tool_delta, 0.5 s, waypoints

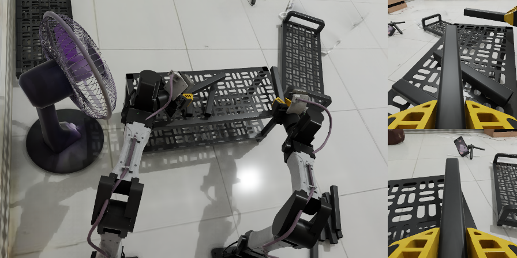R 508 815 645, -7 24 97, 100 -3 8, 22. L 163 793 605, 78 25 57, 58 5 -81, 22. Camera 1093, 20 84 50, 97 -23 0

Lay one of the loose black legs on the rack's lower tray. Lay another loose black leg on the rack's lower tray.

R481497366483507503478 L476621460493505499478
